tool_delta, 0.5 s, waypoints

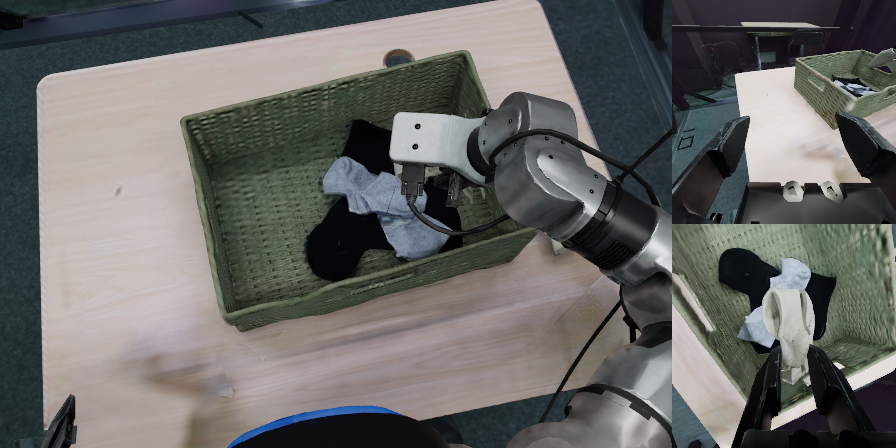R 116 572 269, -27 94 23, 14 -20 97, 21. L -292 553 26, 19 24 95, 98 -6 -18, 82. Camera 734, 0 94 34, 100 0 0

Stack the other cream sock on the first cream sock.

R451538429482508502479
